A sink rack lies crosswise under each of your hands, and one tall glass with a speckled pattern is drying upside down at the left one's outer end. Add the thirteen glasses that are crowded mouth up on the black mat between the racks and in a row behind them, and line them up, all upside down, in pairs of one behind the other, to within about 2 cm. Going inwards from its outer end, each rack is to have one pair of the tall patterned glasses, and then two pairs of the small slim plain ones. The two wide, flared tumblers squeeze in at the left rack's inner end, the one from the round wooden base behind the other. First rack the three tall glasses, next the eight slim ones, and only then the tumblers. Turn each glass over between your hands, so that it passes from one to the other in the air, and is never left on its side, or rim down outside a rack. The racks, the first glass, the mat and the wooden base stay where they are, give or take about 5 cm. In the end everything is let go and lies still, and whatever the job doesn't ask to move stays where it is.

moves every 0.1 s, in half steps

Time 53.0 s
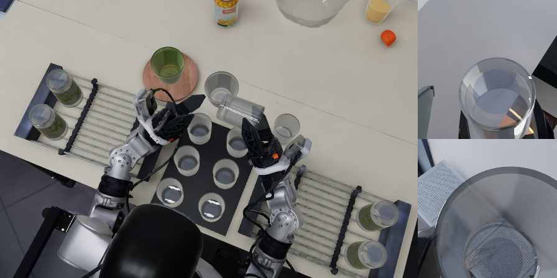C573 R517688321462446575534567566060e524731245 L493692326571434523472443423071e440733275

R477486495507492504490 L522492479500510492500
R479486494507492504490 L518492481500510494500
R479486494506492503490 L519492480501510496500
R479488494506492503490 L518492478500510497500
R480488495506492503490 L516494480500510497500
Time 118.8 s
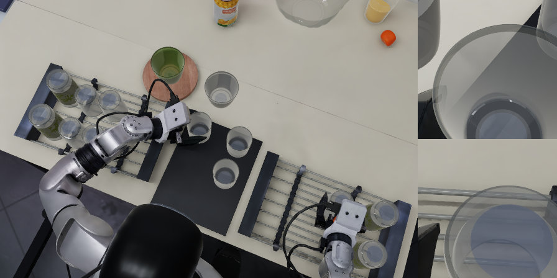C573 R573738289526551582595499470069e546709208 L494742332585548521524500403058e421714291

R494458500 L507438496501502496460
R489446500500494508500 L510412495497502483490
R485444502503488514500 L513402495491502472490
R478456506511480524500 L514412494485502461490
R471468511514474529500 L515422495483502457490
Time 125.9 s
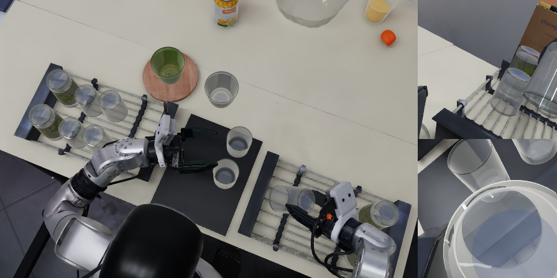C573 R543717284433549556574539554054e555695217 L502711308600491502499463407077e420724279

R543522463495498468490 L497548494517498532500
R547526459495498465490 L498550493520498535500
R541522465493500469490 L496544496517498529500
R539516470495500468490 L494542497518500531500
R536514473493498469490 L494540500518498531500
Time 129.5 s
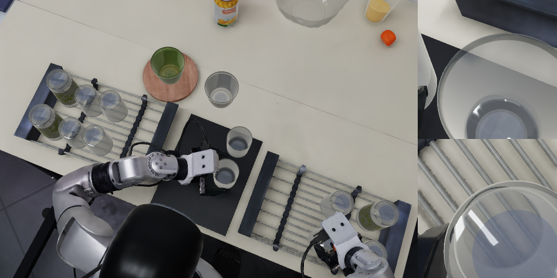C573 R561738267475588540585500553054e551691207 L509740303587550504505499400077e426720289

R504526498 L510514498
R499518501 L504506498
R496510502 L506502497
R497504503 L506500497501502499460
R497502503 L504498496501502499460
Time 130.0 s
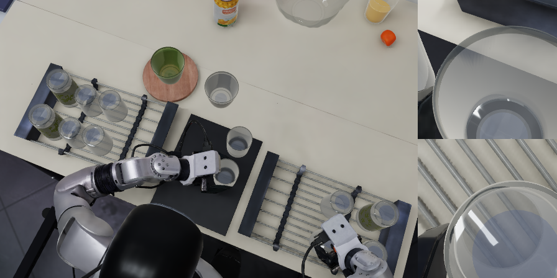C573 R562741266476588540585500552054e551692207 L510742303587550504505499400061e427721289

R497496503500498500517 L503492497501502499460
R494490503500498500517 L503486497501502499460
R494470503500498500515 L503462497500502497460
R493454502 L503438500498500496460
R492442506503498511500 L506416500495500485490
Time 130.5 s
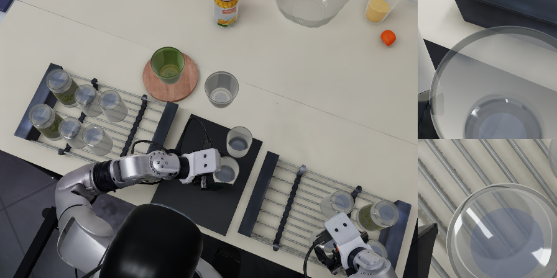C573 R563736267476589540585499553070e552691208 L510737303587550504505500400058e427720290

R488436510508500518500 L503410500489500476490
R482448522512502531500 L501420501483498468490
R478460529517504538500 L500432503480496462490
R472476539519504545500 L500448506479496458490
R465488541517502546500 L500452511481498455490
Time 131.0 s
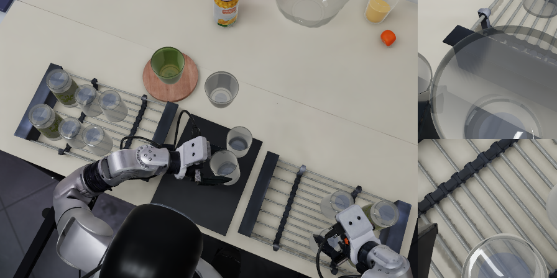C573 R559727273459576550585511552070e553691211 L509725303595531501506484401058e426722287

R458490548517502549500 L499458516481496455490
R454490553517502549500 L498460520483496457490
R450486557514502549500 L496458521483494457490
R448486558514502549500 L495456523484494458490
R447480557513502548500 L495452523484494458490
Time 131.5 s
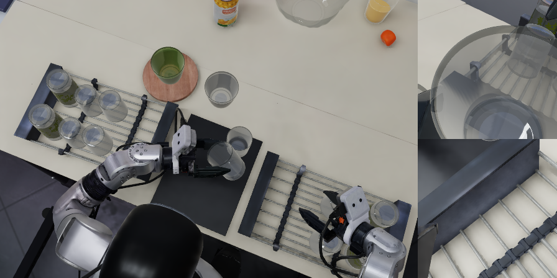C573 R552723285441553560580529553070e555696217 L509720307600506502504468405058e425726280

R447476554514504549500 L495450523483496457490
R447466554514502546500 L495444520480496457490
R445458553516502548500 L494440521480496457490
R447448551517500546500 L495432523480498457490
R444444549517500546500 L495428526480498457490
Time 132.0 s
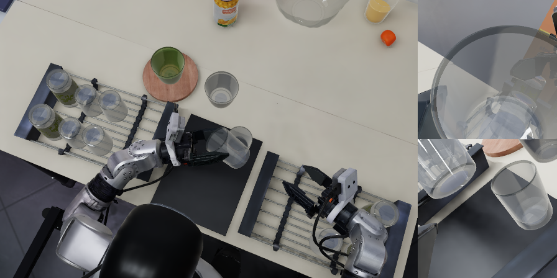C573 R542716297430522568569547555070e555705225 L508711312598480508498455411058e429729277

R444436549519500545500 L497424527480498457490
R441430546519500545500 L497420527479498455490
R442424542521498545500 L497422527479496455490
R445422536521498545500 L497426524480496457490
R450428527521498545500 L496432521480498457490
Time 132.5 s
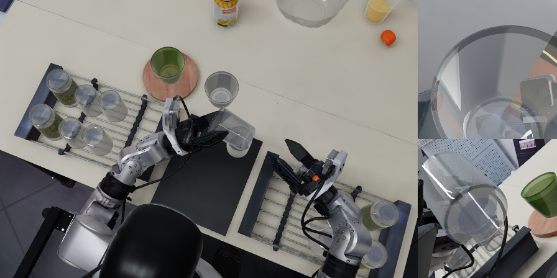C573 R531702309432486572551561560070e550715234 L508696319586453519486443419058e437731277

R453430521523498543500 L499436518480498457490
R461438515524498542500 L498444514480498457490
R465442511524498542500 L498450511482498458490
R472456507519496532500 L499462504486500465490
R475466501516494523500 L500468500489500473490
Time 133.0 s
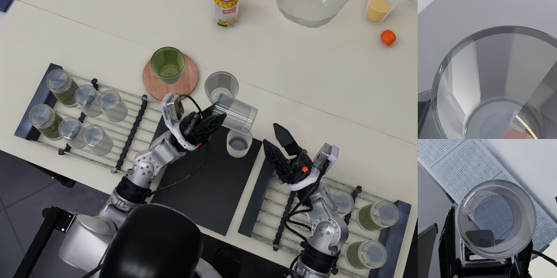C573 R527693313443458570535565567070e542723238 L507688324571436530474437427058e446733275

R480478498510494512500 L501478493497502483490
R479484496507494507500 L504482490501504490490
R480488495504492501500 L504486487503506494490
R479490494504492501500 L507486487503506494490
R479490494503492500500 L505484486503506494490
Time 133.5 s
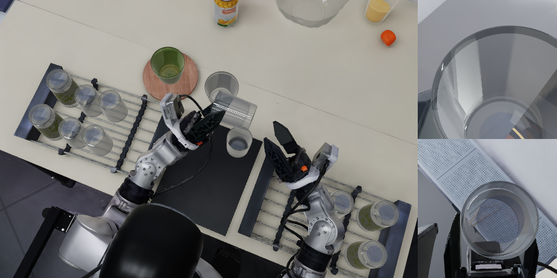C573 R526691313445454570533565569070e541724239 L506687325568434532472436428058e447733275

R479488494506492500500 L505484486503506494490
R484492496503494500500 L504486487501506496490
R491494497 L503490491
R494494497 L501494496
R497496500
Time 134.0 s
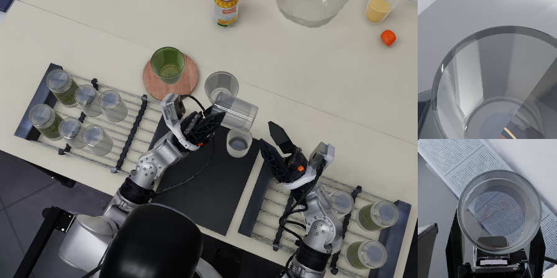C573 R524690313443453567531564570070e541724239 L507685323567432530469438428058e447733275

hold
hold
hold
hold
R488496510
R474492519
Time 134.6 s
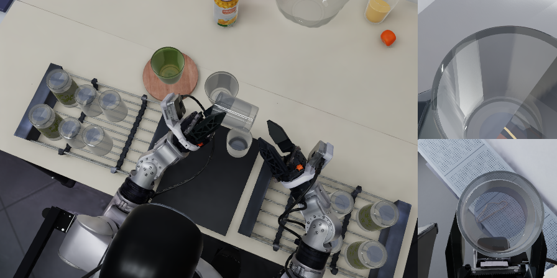C573 R524690313443453567531564570070e541724239 L507685323567432530469437428058e447733275

R456484530
R445480536
R452484531
R464490524
R482496513
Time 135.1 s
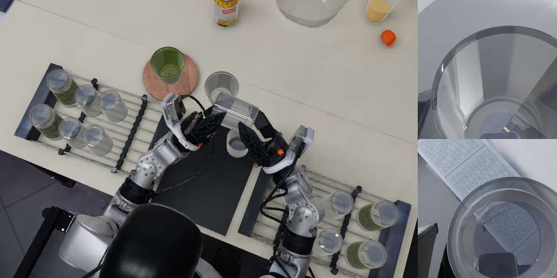C573 R514686320443453567530564570070e537725246 L507685323567432530469437428058e447733275

R492498506
R496498502501500499460
R496498502501500499460
R497498500501500499460
R497498500501500499460
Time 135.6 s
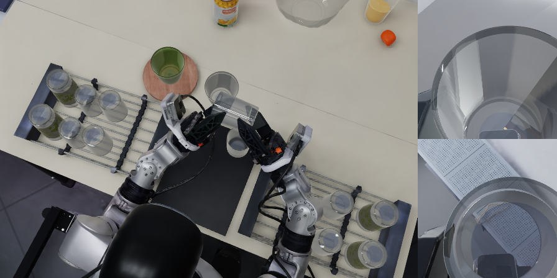C573 R514686320443453567530564570054e537725247 L507685323567432530469437428058e447733275

R500498500501500499460 L496504499500500500525
R504500498500500497460 L490506499501500501525
R517502494495500487490 L476514499505500510521
R529502492494500478490 L465526505505498521500
R541502489490500469490 L461528507510496531500
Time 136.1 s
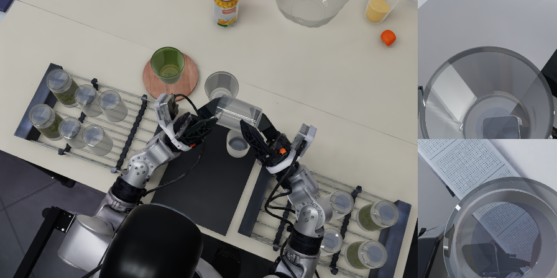C573 R516688320438463569538563568054e541722246 L503687322572436527473439426081e442732276

R543504489488498466490 L465524505514498538500
R545512490485500464490 L479518505516498542495
R542514490485500464490 L490516505514496543495
R543522489486500462490 L500516506514494543500
R548528490485500461490 L504520507516494545500
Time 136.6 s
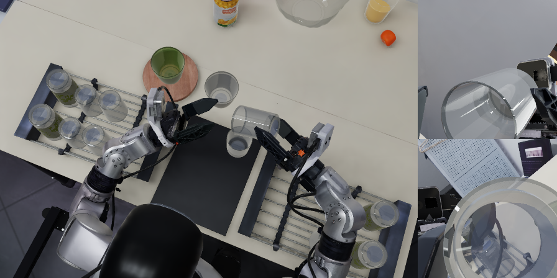C573 R523692318430489571554558562054e551712244 L501690322587455521490443419077e432728280

R549536486485500461490 L509528508516494545500
R550540484485502461490 L509534508516494545500
R549542480486502459490 L510544510516494545500
R547542479486502459490 L512552508516494548500
R546544474484502458490 L512560511516492548500
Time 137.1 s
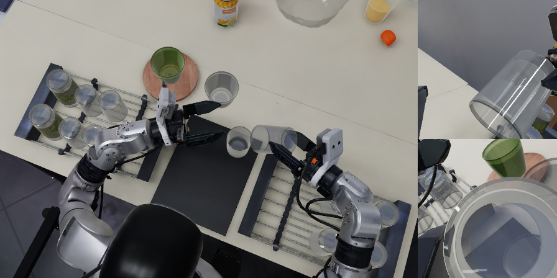C573 R533704313432524569571545555054e556702239 L505697320598485516508454411077e427722287

R546548472486502457490 L509564511519492547500
R543552469486500457490 L509572511519492547500
R543556466487500458490 L508576512519492547500
R541554465487500458490 L508578512519492547500
R540550463489502459490 L505576515519492545500
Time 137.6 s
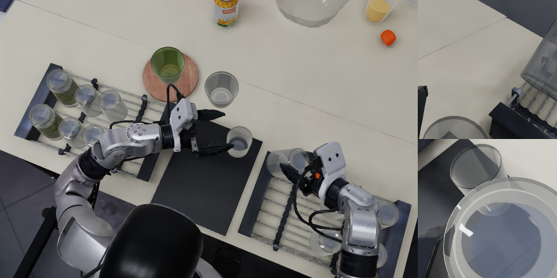C573 R541717305443553563582528551054e558697233 L509712319597516516520471406077e426719291

R529530478495502470490 L501556517514492532500
R526522484496502472490 L498550517512492528500
R524516486496502472490 L496546519512490528500
R526520484493502472490 L498546520512490528500
R521512489496502480490 L496534519511492521500
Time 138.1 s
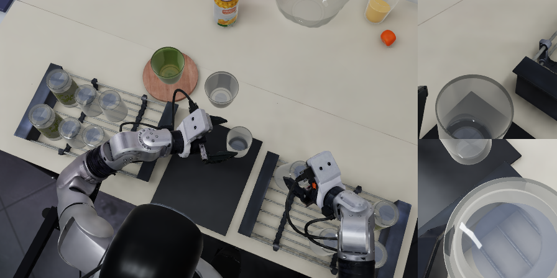C573 R544724300453567558585515551054e558695230 L511722318592534518525484404077e428717294

R521510492496504480490 L496528519509492519500
R521508492496504480490 L494526521509492519500
R521508492495504479490 L494524521509492519500
R520506494495504482490 L492524520509490519500
R518504495497504483490 L494520521509490517500
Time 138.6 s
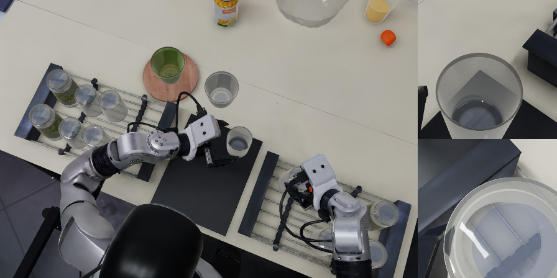C573 R545727298461574554586508551054e559693229 L511726318588543520526492404077e430716295

R520502496498504482490 L492518520509492517500
R521502495498504479490 L494516521511492518500
R518496498499504483490 L494512521508492512500
R517492502501504490490 L492508520504492507500
R516490504503506494490 L489504523503490503500
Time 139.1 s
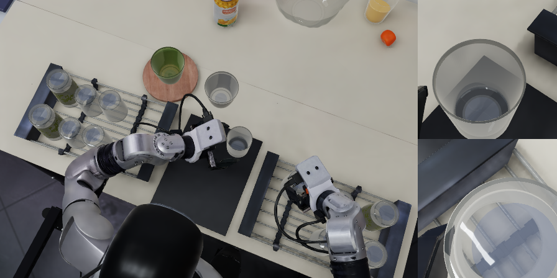C573 R545729297467579551586502552053e559692229 L512729317583551522526498403077e433715297

R517490505504506496490 L491500524503490500500
R516490504504506496490 L492498523503490500500
R514488505504504498490 L491498522503492500500
R511492505 L492496520503492500500
R509496503 L495498514
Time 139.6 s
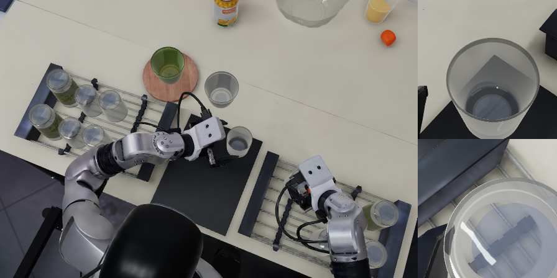C573 R547728297469579553586501550053e559692229 L511729319583551524529499404077e433716297

R506496503 L496500510
R504496501
R503500500
hold
hold
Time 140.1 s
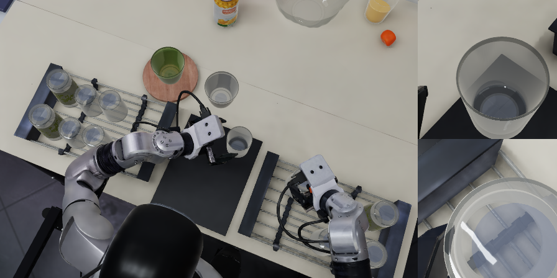C573 R548728297470579554587500550053e559692229 L511729321582551526530500405077e433716297

hold
R501512499 L510512501
R503522497 L520524505
R507538496 L536544509
R510548495 L543556510
R513548495 L537550510
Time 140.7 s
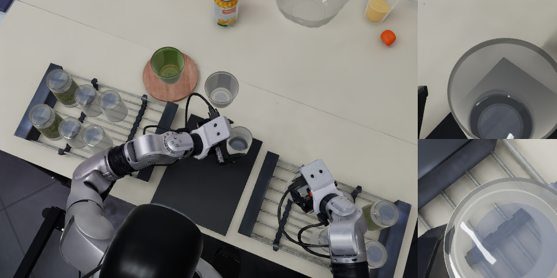C573 R549734296470579553587500549053e558694228 L516737322582551526531499405077e436718296

R514542497 L529542508
R508532497 L517526502
R504526498 L511514500
R499516499 L506504497
R499512499 L505500494
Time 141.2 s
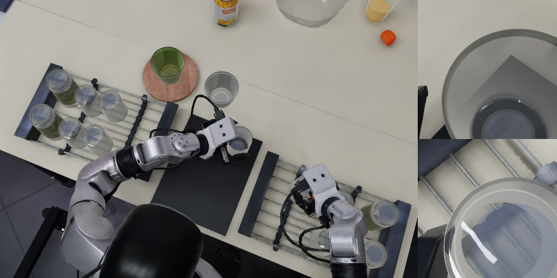C573 R552740296470579554587499549053e558697227 L518742324581551527532500405077e439719296

R497508497 L507500493500504497460
R496506499 L507500493500504500460
R493500499499500501517 L505496494500502500460
R494494497499500501517 L504490496500502500460
R493474499499498501515 L503466494499502499460
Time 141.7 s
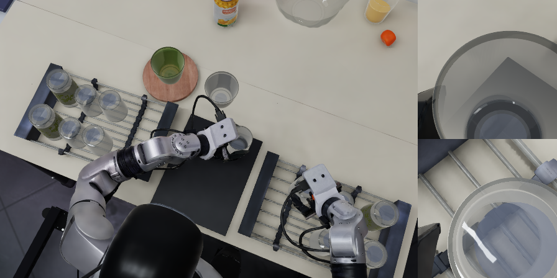C573 R552740296471579554587499549067e558697227 L519741324582551527531500405059e439719296

R494456497 L501442496498502496460
R490442499502498510500 L501414496494502483490
R487436496505500518500 L501400496491502472490
R482440499510500531500 L498408493486502462490
R482446502514500541500 L497418494486502457490
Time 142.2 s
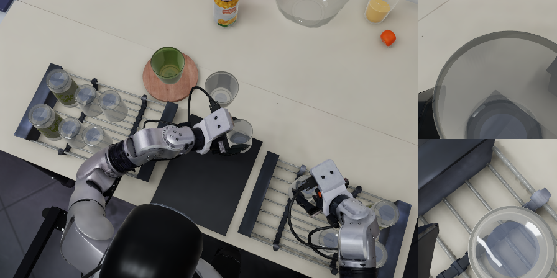C573 R551728296465575556587503550069e558692226 L518728323586544524530493405059e438717297

R476458505517500546500 L494434492483502454490
R473460508519500547500 L494438492484502450490
R466458510519500547500 L491438492484502450490
R465454511519500547500 L490434490484502450490
R461452513519500547500 L490428490485502448490
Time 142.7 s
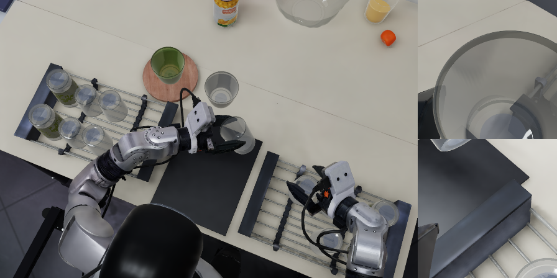C573 R545718298443549566582526552069e557696225 L515719321596517520525469408059e433723290

R459448514519500547500 L488428489485502448490
R458448516516500548500 L487426493484502450490
R458450516514500549500 L486426492484504450490
R458450518514498549500 L486428495484504450490
R460450520517498549500 L484432496484504450490
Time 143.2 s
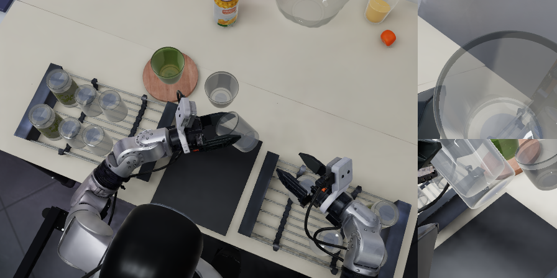C573 R537707303432517571570544556069e556703227 L512707321597487520511452413059e433727284

R460452523516498548500 L484432499483502451490
R458454521516498548500 L483434501481502450490
R460454523517498546500 L485434502481504450490
R460454523517496546500 L485436502483504451490
R458454521520496546500 L485440502483504451490
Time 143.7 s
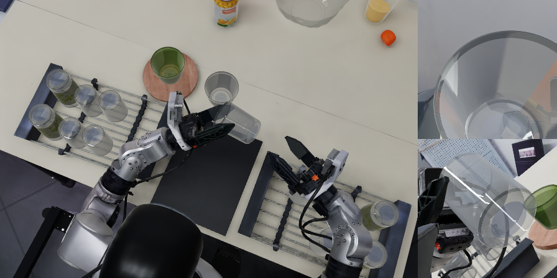C573 R531697309433484573554557562069e551713232 L510695322588459524493440420059e438730280

R458458521517494546500 L486442500483504451490
R462466517517494546500 L487452502481504453490
R466468512519494545500 L490460499483504454490
R475480507514496535500 L491470497487504461490
R480486504511494527500 L494478495490504469490
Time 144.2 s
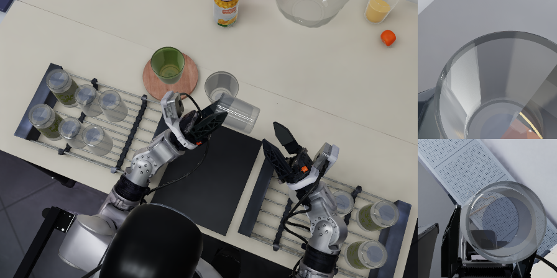C573 R526691313443456569536562570069e544721237 L507687324572438531475435428059e445732276

R482494499503494514500e479518511 L500486492495504482490
R483498498500492508500e485512508 L502488489498506490490
R484500496500494503500 L504490487500506494490
R483500495500494500500 L505492486500506494490
R483498495501494501500 L505492486500506494490
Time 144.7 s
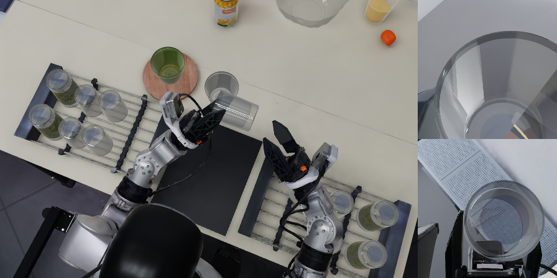C573 R526691313445452569533563570069e542723238 L507687325570436532473435429059e446732275

R483498495501492501500 L505492486501506496490
R484500496500494500500 L504492487501506496490
R489500498 L501492490
R493498499 L498496496
hold
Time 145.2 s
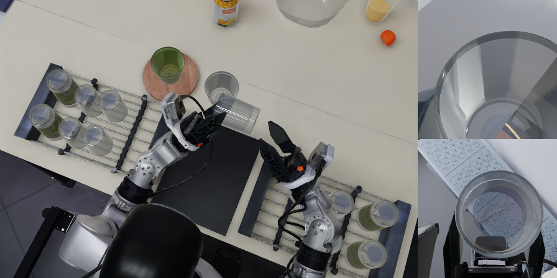C573 R524690313443452567532562571069e542723238 L507686323569434530470436429059e446733275

hold
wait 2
R488494508
R477490516
R458482527
R452480534
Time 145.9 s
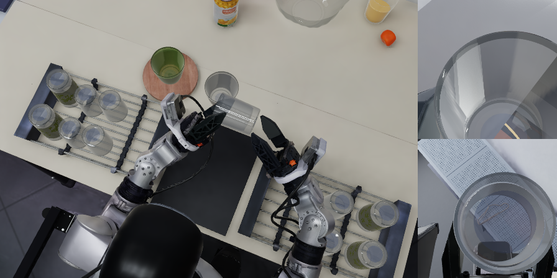C573 R519688316443452566530563572069e540724241 L507686323569434530470436429059e446733275

R456484530
R468490522
R482498513
R490498507
R496500504500500500460
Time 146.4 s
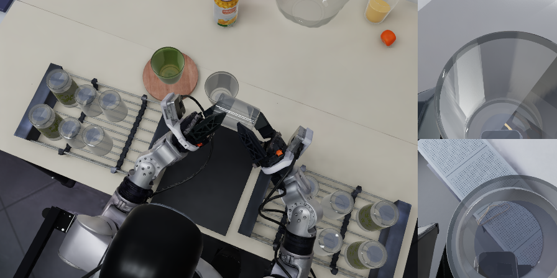C573 R514686319443452567531563571063e538724245 L507686323569434530470436429059e446733275

R497498503501500499460
R499498501501500499460
R499498501501500499460
R503498500501500499460 L496504502500500500524
R506500497501500499460 L492506500500500500524
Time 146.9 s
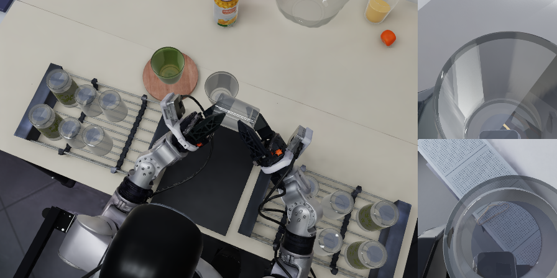C573 R514687319443453567531563571055e539724245 L507685323568433530469437429070e445732275

R514502491497500489490 L473516505502498510520
R525502485495500479490 L458524510502494521500
R532506478490500469490 L448524515505492532500
R530504473490498466490 L448520517507492537500
R526508469489496465490 L457518526507490542500
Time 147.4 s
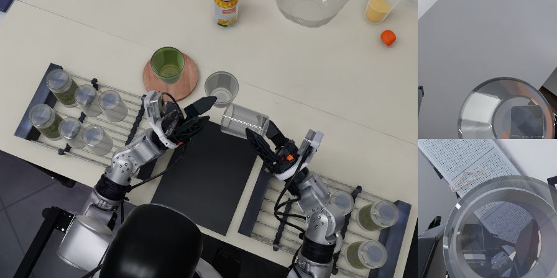C573 R519690316434471570543561566055e546718241 L498690325579447530484434426081e435731277

R520510467490496464490 L464516530507490542500
R520516461490498464490 L467516538507488542500
R521520460490498464490 L468516544507488542500
R525530455489498462490 L464522551507488542500
R530532454490500461490 L458528557506486544500
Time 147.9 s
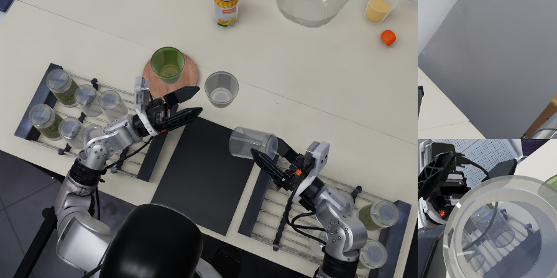C573 R522696307427499568558553562055e553710234 L493695332591473532510438422081e424723283

R531538452490500461490 L453532560506486544500
R531536452490500461490e510474457 L448534561507486542500
R531538452490500461490 L447536563509484544500
R534540452490500458490 L444538566510484545500
R535542454490500458490 L444542566510484545500
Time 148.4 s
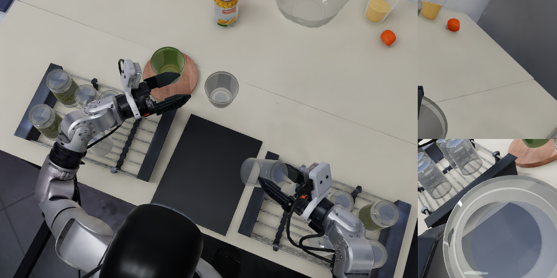C573 R528707296429527565570541559055e555704224 L484703342593501537532449420081e418714289

R535542454491500456490 L444548563509484546500
R534542455493500458490 L443550561509484546500
R535542456493500455490 L441548560510484545500
R537542458493500455490 L440550561510484545500
R537542461493500458490 L440546559510484545500
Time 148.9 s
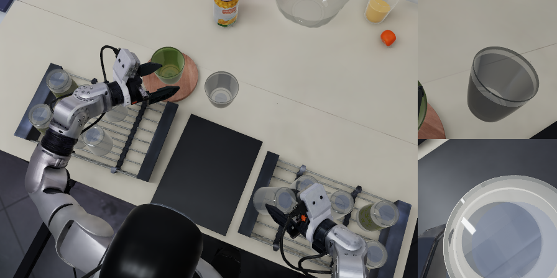C573 R532718286438551560577527557055e554700215 L477714352587525543550465421081e416707292

R529526475498500470490 L452528546508488532500
R526518481499500472490 L456522541509488528500
R523516484496500472490 L459520538509488525500
R523520481495502473490 L457516540511488527500
R522514488496502477490 L464508532508490521500
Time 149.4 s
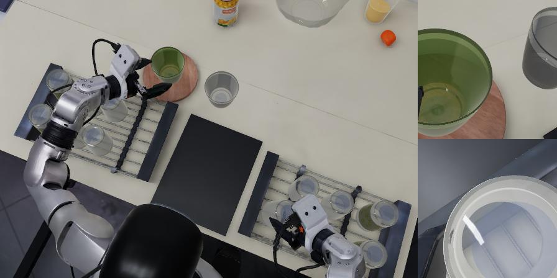C573 R535724279449566555580514558055e552697210 L470722358577543547559480422081e417704295

R521512489498502479490 L467504529509490519500
R520508494496502477490 L468502528509488519500
R518508492495502479490 L468500528509488522500
R518510492495504479490 L468498528509488519500
R518510492497504483490 L470498524508490518500
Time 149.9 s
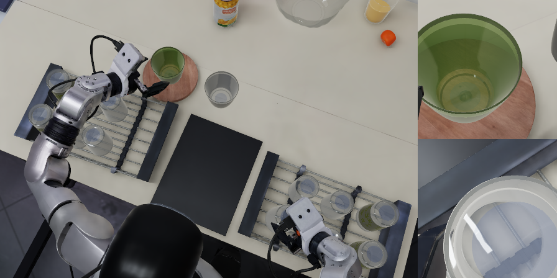C573 R536727277456573552581507559055e552696209 L468725360571550550562490422081e417702296

R520508494496504480490 L470498524508490518500
R520508494495502479490 L470494524509490519500
R518504495497502483490 L474492522509490514500
R515502498498504490490 L477490519506490508500
R516500501501506496490 L481484518507492504500
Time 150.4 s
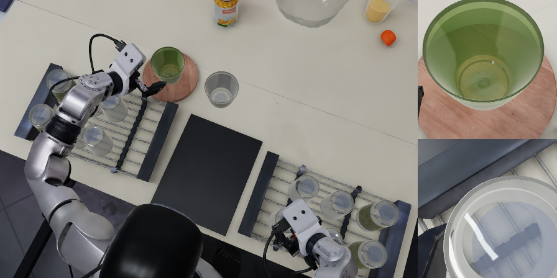C573 R537728276462578550580501559055e552694209 L466727362564556552564497424081e418701297

R516500501500504497490 L482484516506492503500
R514498502 L482484516507494501500
R514498502501504496490 L484482515507494501500
R513500501 L485484513506494500500
R507500501 L489488509
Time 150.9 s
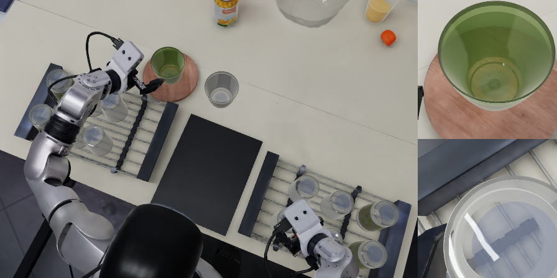C573 R538728276464578550581500559055e552694209 L465726363563556555566499425081e418701297

R504500501 L495494506
L497496503
hold
hold
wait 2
R501510499 L503520503
